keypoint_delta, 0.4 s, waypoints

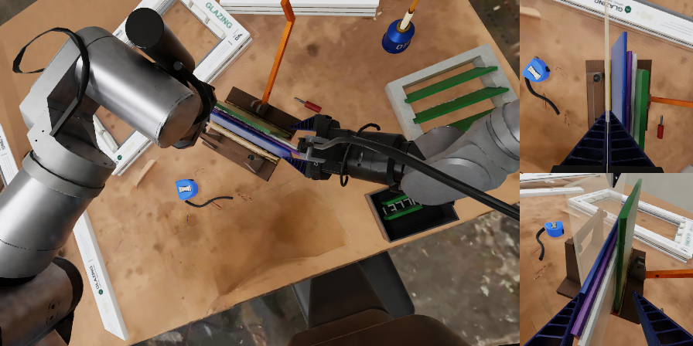R -61 577 114, -87 42 24, 19 -16 97, 66. L -226 493 149, -20 96 18, 50 -6 86, 4. Camera 692, -22 97 8, 98 22 0

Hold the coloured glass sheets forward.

R500500500501499504499501496 L500510500498501496503501504
